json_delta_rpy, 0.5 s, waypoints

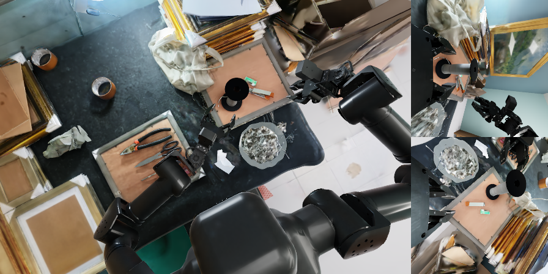R 344 -421 136, 31 30 -90, 70 -71 0, 31. L 391 -162 136, 57 -81 -15, -82 -58 0, 74. Camera 225 -3 967, 13 -7 -99, -43 -90 0

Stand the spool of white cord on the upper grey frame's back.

{"right": {"position": {"x": -0.1, "y": -0.1, "z": 0.1}, "rotation": {"roll": -0.1, "pitch": -0.1, "yaw": 0.3}, "grip": 0.30}, "left": {"position": {"x": -2.5, "y": 3.7, "z": 1.6}, "rotation": {"roll": -0.1, "pitch": 0.2, "yaw": 0.2}, "grip": 0.70}}
